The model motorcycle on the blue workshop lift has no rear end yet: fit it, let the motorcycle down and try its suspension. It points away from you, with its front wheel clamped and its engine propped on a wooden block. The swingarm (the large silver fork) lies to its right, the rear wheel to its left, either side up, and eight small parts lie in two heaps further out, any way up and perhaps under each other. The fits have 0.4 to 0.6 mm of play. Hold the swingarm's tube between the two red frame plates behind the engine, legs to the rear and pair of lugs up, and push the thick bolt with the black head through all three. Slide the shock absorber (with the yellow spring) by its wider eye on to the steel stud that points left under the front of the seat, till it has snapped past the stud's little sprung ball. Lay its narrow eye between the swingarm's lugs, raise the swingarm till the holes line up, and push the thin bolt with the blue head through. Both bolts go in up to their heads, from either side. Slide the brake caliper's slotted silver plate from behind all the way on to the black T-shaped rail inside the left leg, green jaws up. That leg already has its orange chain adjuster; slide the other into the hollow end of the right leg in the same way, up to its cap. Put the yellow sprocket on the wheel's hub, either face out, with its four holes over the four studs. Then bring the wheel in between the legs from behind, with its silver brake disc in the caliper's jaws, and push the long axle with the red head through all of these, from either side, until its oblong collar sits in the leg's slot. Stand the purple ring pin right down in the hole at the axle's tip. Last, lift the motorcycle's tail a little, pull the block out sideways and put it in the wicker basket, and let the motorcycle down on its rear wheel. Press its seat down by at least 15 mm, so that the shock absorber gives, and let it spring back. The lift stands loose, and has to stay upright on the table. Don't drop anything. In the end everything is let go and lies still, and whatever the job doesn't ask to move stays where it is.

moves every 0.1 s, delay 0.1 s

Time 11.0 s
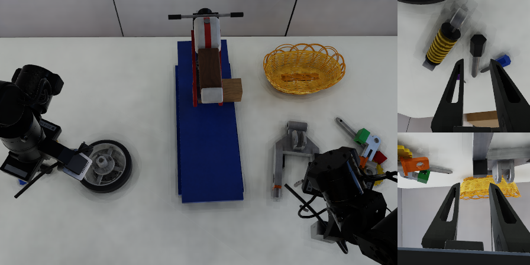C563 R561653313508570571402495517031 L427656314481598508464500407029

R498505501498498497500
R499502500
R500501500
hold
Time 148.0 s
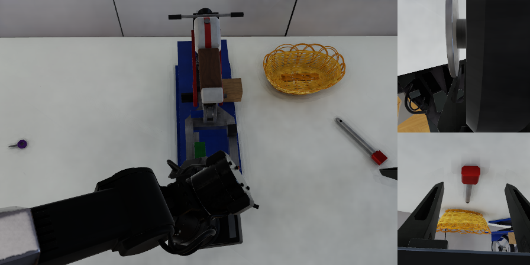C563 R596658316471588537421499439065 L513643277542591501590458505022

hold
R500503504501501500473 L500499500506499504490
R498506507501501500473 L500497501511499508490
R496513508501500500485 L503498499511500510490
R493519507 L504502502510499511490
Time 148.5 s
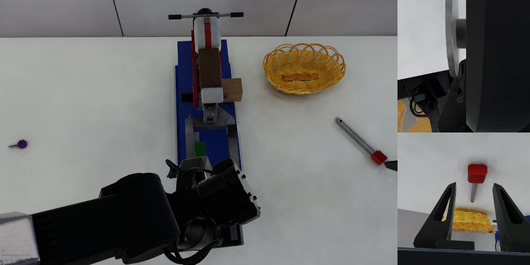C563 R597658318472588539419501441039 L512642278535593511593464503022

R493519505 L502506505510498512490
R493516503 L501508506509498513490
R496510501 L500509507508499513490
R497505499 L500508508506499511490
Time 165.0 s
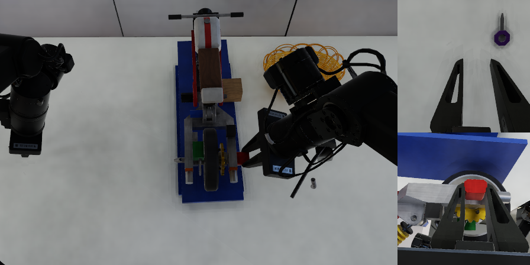C563 R521639309451587504503506400022 L416656324459591489482504598030

R497501501 L490501515504497500500
R497501501 L496500505
R497501501
R497501501 L500501498
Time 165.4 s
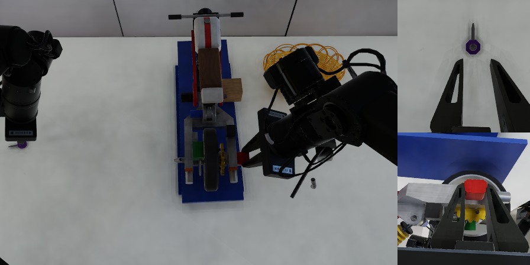C563 R521639309451587504503506400022 L412656330460591493479498598030

R497501501 L500501498
R497501501 L500501498
R497501501 L500501498
R497501501
R497501501
R497501501
R497501501
R497501501
R497501501
R497501501
R497501501 L497506498
R497501501 L494511497499499500500
R497501501 L495510497
R497501501 L496508499
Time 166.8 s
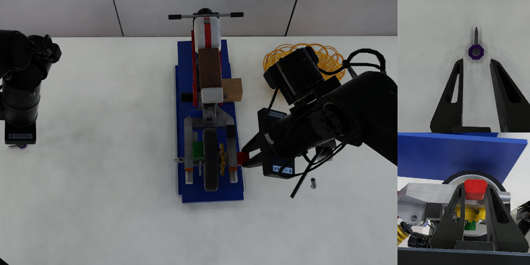C563 R521639309451587504503506400022 L411659329460591491478500598030

R497501501 L497508500
R497501501 L496508499
R497501501 L497507499
R497501501 L498504500
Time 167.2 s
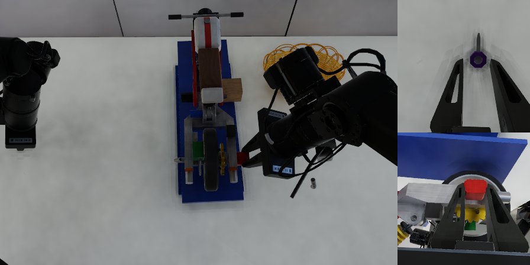C563 R521639309451587504503506400022 L410662328460591490478501598030

R497501501 L498503501
R497501501 L497505501
R497501501 L498505500
R497501501 L499502500
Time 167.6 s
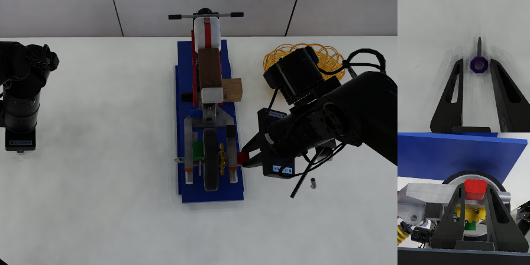C563 R521639309451587504503506400022 L409664328460591490478501598030

R497501501
R497501501
R497501501
R497501501
R497501501
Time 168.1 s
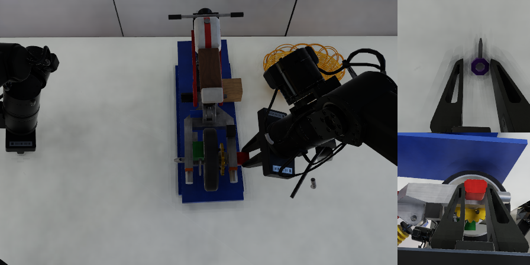C563 R521639309451587504503506400022 L409665328460591490478501598030

R497501501
R497501501
R497501501
R497501501
R497501501
R497501501
R497501501
R497501501 L500500500500499500481
R497501501 L500500500500499500481
R497501501 L500500500500500500490
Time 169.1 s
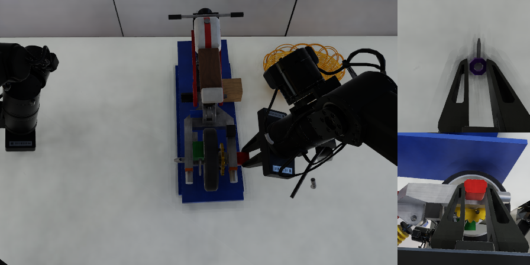C563 R521639309451587504503506400022 L409665328460591491478500598019

R497501501 L500500500500500500494
R497501501 L500500500500500500494
R497501501 L500500500500500500494
R497501501 L500500500500500500504
R497501501
R497501501
R497501501
R497501501
R497501501
R497501501
R497501501
R497501501
R497501501
R497501501
R497501501
R497501501
R497501501501499500514 L500496500
R497501501501499500509 L500491500
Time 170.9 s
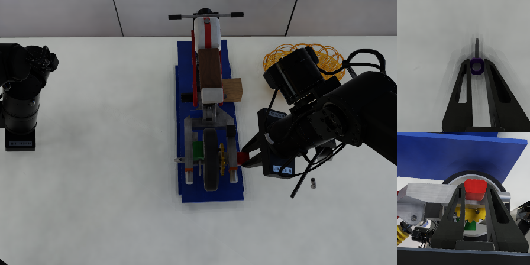C563 R521639310451587504504507400024 L409665328460591491478500598017

R504497499 L512479500504499495500
R510490499500499499500 L525470501508498489500
R511478506500501502500 L543461501514498482500
R513469513499504504500 L555458501517498477500
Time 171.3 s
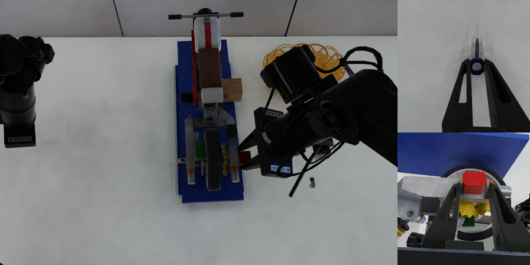C563 R520637309450587503506507400031 L415657328470595496475497597017

R510468531498507509500 L562460498517499473500
R506471546497509513500 L564464497517500471500
R507494562497510516500 L565468494515503470500
R508514570496510518500 L565470490512505469500
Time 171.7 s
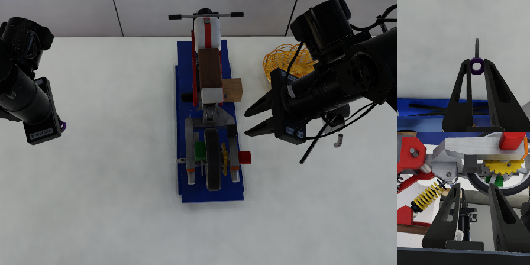C563 R521623321436577506498506400031 L440643328509598518469486594017

R511537565495509516500 L565473486510507468500
R513548557496508513500 L565475483508509468500
R513551539496506509500 L563478477506512469500
R512548528497504506500 L562481473505514469500
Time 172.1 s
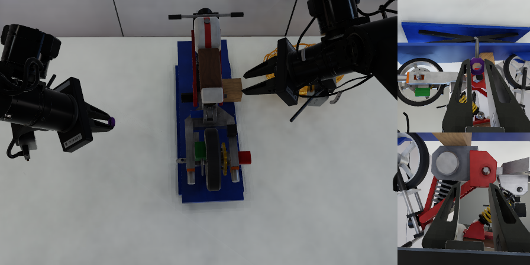C563 R523633344421560511488503401031 L466632323553580527472487595017

R509534516497503504500 L555489470502515471500
R507522509498502502500 L549497468501517474500
R505511504 L536504473500514481500
R505504501 L527508478499512487500
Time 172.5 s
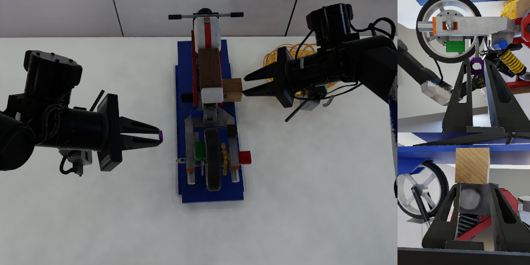C563 R524644350418555512486500401031 L487627313584551515487492599017

R505501500 L517505486500508492500
R505500500 L511504491499505495500
R504500500 L505502495499502497500
R504500500 L502501498
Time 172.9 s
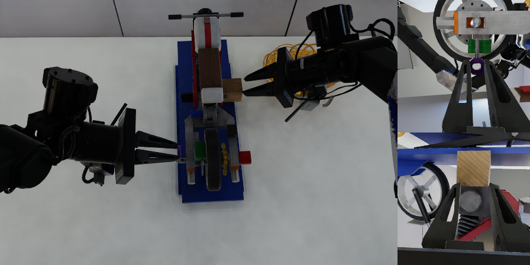C563 R524644351418555512486500401031 L493628308591542507496493600017

R503500500
R502500499
hold
hold
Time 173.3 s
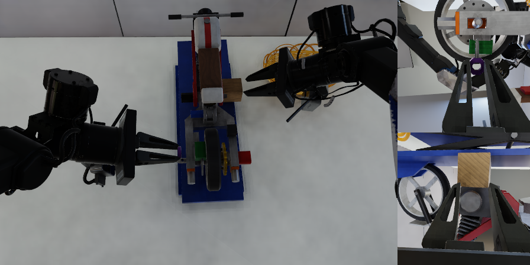C563 R525645351418556512485500401031 L494628308591541507496493600017

hold
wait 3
L501502500
L501503501500498500500
L501505501
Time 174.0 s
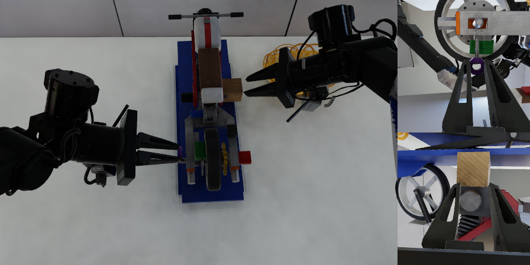C563 R525644351418556512485500401031 L494629308591541506496493600017

L501504500
L501502500
hold
hold
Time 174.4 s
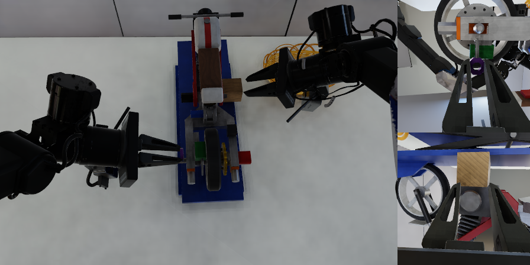C563 R525644351418556512485500401031 L494630308591541507495494600017

hold
L499502501
L499503501
L499504501
L499504501
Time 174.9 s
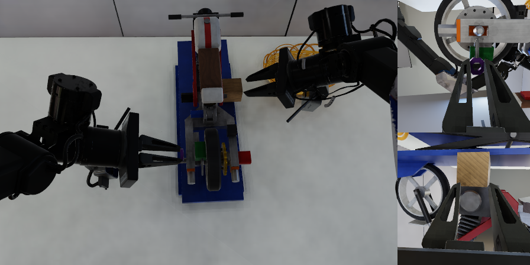C563 R525644351418556512485500401031 L494631308591541507495494600017

L499504501
L499504501
L499503501
L499502500
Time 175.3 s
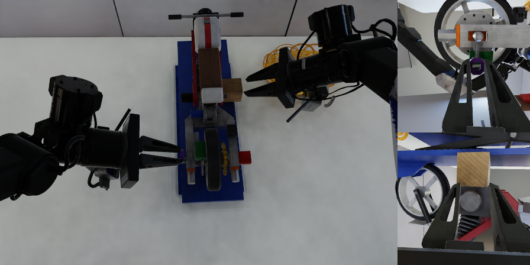C563 R525644351418556512485500401031 L494632308591541507495494600017

hold
hold
L499503500
L499505500
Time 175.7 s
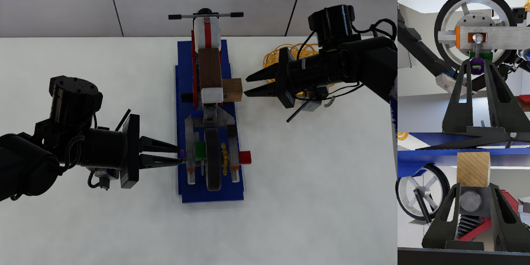C563 R525644351418556512485500401031 L494632308591541508495494600017

L499507501
L499507501
L499507500
L499506500
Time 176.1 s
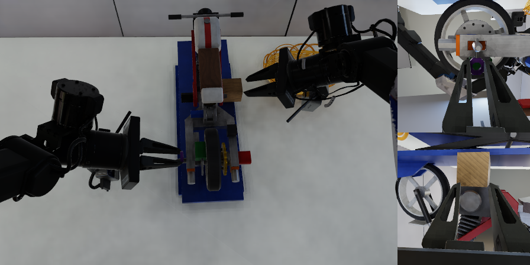C563 R525644351418556512485500401031 L494634308591541508495494600017

L499506500
L499506500
L499503500
L499502500
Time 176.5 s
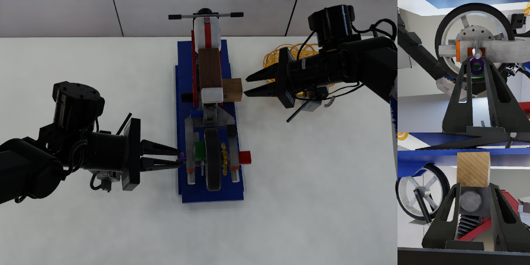C563 R525644351418556512485500401031 L494636308591541508495493600017

L499502500
hold
hold
hold
hold
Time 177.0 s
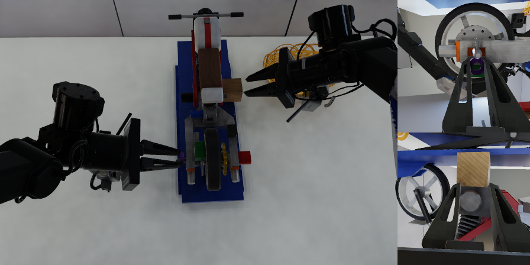C563 R525644351418556512485500401031 L494636308591540507495493600017

L499501500500500500515
L499501500500500500515
L500500500500500500510
L501498501
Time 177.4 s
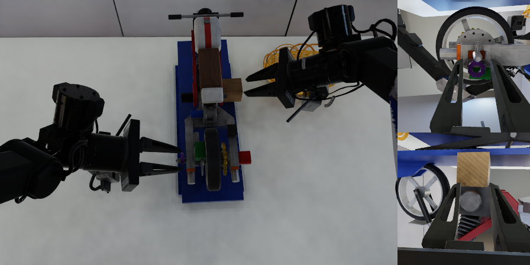C563 R525644351418556512485500401031 L494637308591541507495494600030

L501498501
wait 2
L496496500
L491494499
L488485503506501499500
L487477507512502497500
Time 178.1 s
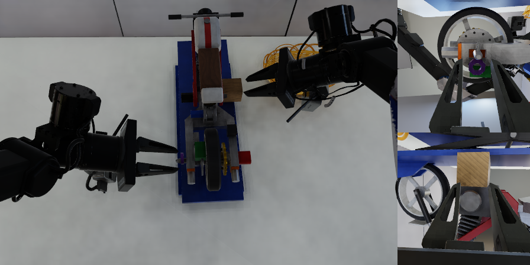C563 R525644351418556512485500401031 L492636308591541507496493600031

L496469516523504495500
L506466522530507494500
L511467525534508493500
L511472525534507493500
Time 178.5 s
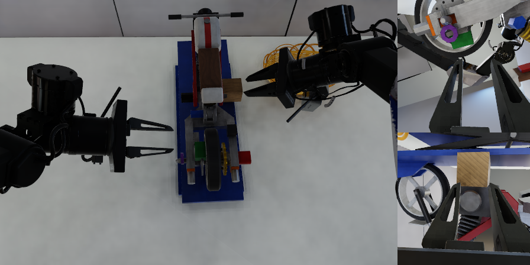C563 R525644351418556512485500401031 L491624314594532512502460592031

L510478524534506494500
L509480523534505495500
L509483521534505495500
L508485520534505495500
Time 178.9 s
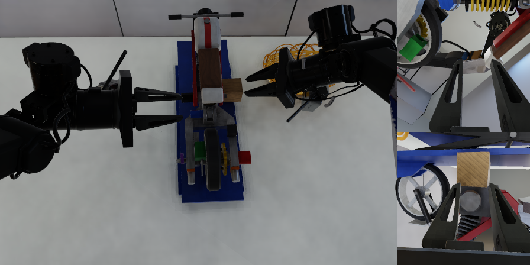C563 R525644351418556512485500401031 L495615323597518515505421561031

L508490519533504495500
L507494518532503496500
L506499514527502497500
L504502512521502497500
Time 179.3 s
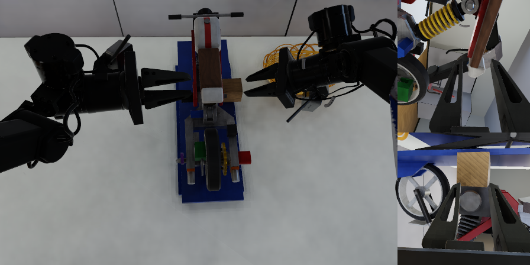C563 R525644351418556512485500401031 L499611330599505515502402518031

L503502507514501498500
L501503505508500499500
L501500502504500499500
L500499501
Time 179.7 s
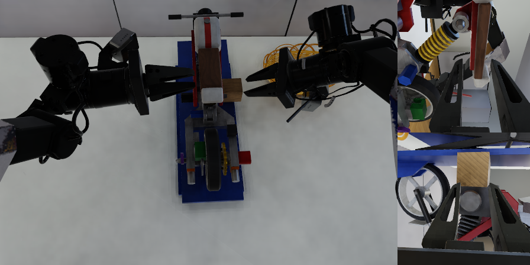C563 R525644351418556512485500401031 L500611332599500514500400500031

hold
hold
hold
hold
R500500500500500500522 L511501501
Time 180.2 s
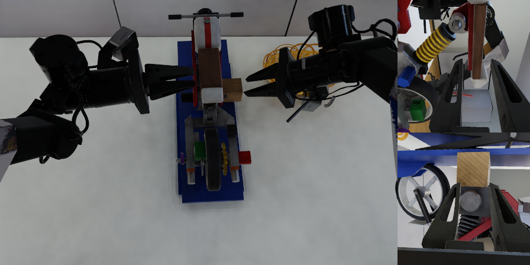C563 R525644351418556512485500401031 L500611332599499514500400499031

R500500500500500500522 L522501503
R500500500500500500512 L524501502
L520500500499501500500
R495505501 L511499500
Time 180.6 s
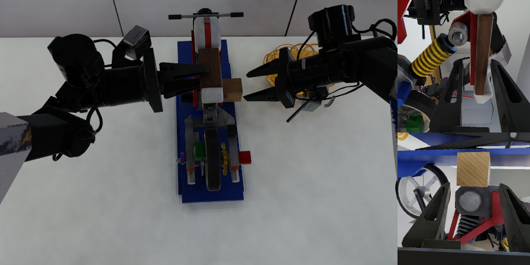C563 R525644351418556512485500401052 L506611334599499515500400499031

R490508502 L505499499
R488509501
R488510500
R492508500499500499500
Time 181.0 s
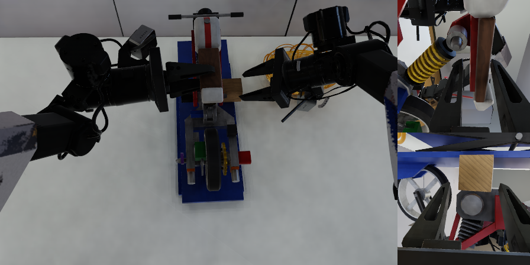C563 R523646351418555513484500401052 L508611334599499515499400499031

R493508500
R493507500
R492507500
R492507501
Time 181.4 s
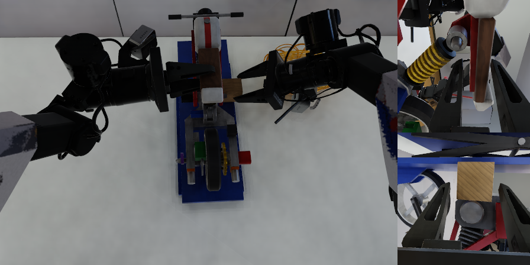C563 R520648352418556513484500401052 L508611334599499515499400499031

R494506500
R496504500
R498502500
hold
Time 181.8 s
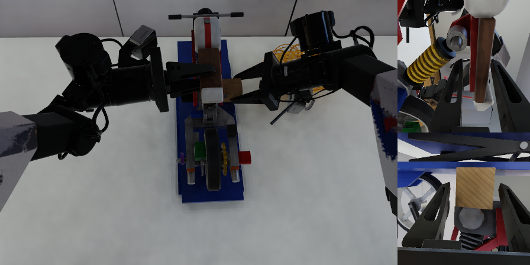C563 R519649352418556513484500401052 L508611334599499515499400500031

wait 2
R499501500500500500477 L500500500500501500469
R500501500500500500477 L500500500500501500469
R500500500500500500487 L500500500500500500483
R500500500500500500492 L500501500500500500485
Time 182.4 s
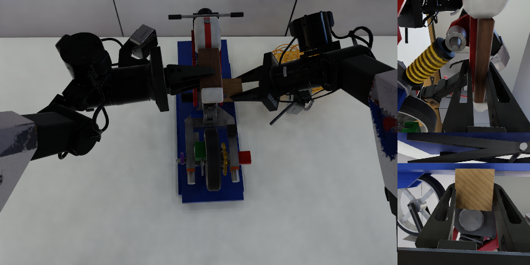C563 R519649352418556513484500401038 L508611334599499515499400500016

R500500500500500500492 L500501500500500500485
R500500500500500500492 L500500500500500500485
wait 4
L499499501499500500490
L498497503
L499497503497500500490
L500495503497500500490
L500494504496500500490
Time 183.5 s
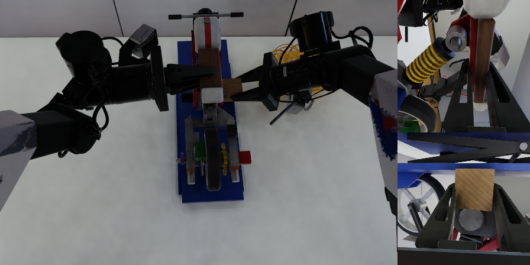C563 R519649352418556513484500401038 L508611334599500513500400501016

L499493505497499500490
L499493504
L499494503
L500495503
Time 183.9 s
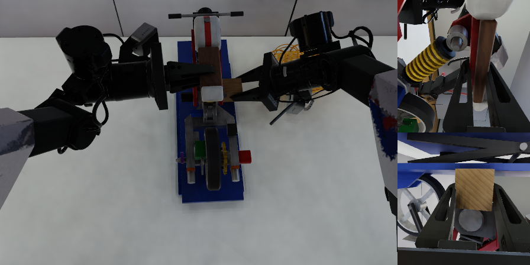C563 R519649352418556513484500401038 L508610334599501512501400504016

L500496504
L499496504
L499495504
L500495503
L500495503
L499496503
L499496503
L500496503
L500496503
L499496503
L499494505499498499490
L499493506497498499490
L499492506497498499490
L499492506498498499490
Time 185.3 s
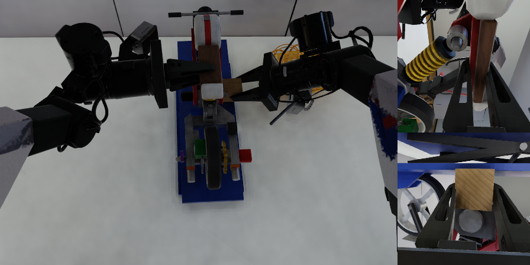C563 R519649352418556513484500401038 L508609335599501512500400507016

L499494505
L499495504
L499495503
L499495503
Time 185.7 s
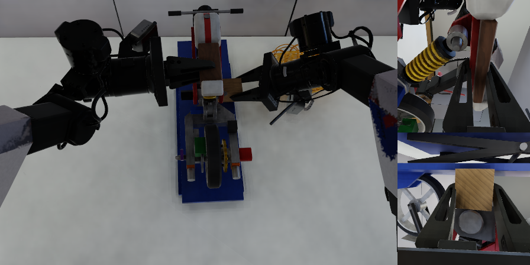C563 R519649352418556513484500401038 L508609335599501512500400508016

L499497503
L500498503
L500498503
L500498502
L500497502
L500497502
L500498503
L500498503
L500497502
L499497502
L500498503
R507499501 L500498503
R513498501 L500498502
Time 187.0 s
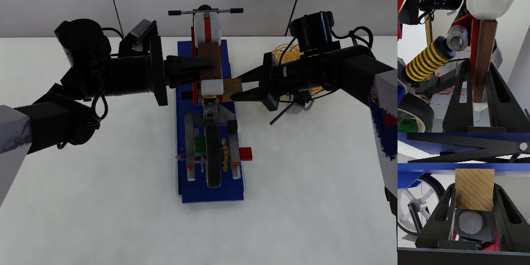C563 R519649352418556513484500401038 L508609335599501512500400509016

R519498501 L500497502
R522498502501501500490 L500497502
R520498503 L500498502
R516498502 L500498502
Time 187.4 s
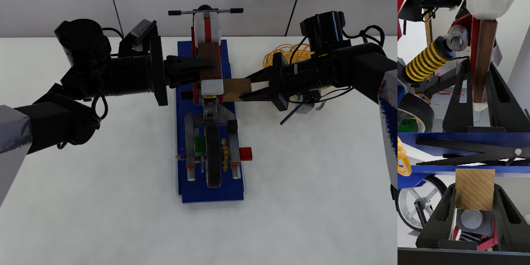C563 R524649352418556512485500401037 L508609335599501513500400509016

R513498501 L500498503
R511498501 L500498503
R510498501 L500497502
R510499501 L499497502
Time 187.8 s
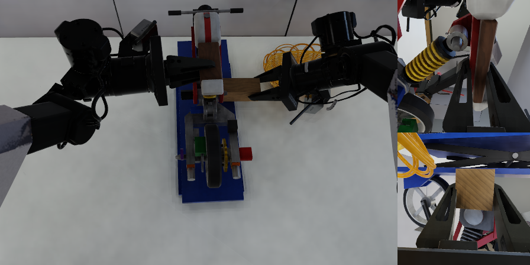C563 R528649352418556512485500401037 L508609335599501513500400509016

R510498501 L499497502
R509498501 L500498503
R506498501 L500498503
R503498501 L500498502
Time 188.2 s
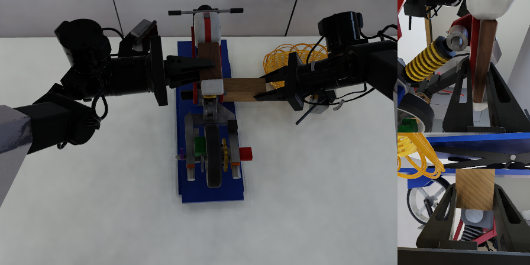C563 R531649352418556512485500401037 L508609335599501513500400509016

R502498501 L499497502
R502498501 L499497502
R502498501 L500498503
L500498502
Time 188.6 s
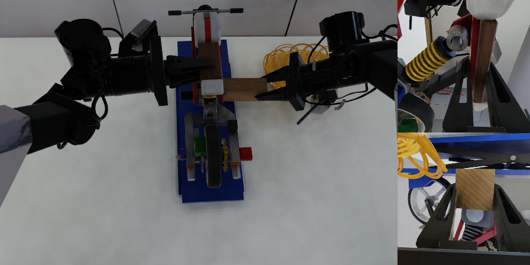C563 R531649352418556513484500401037 L508609335599501513500400509016

L499498502
L500498502
L500498503
L500498502
L499497502
L499497502
L500498503
R511490501499507501490 L500499501
R522480503499515502490 L501500500502499500490
R520480501501512501490
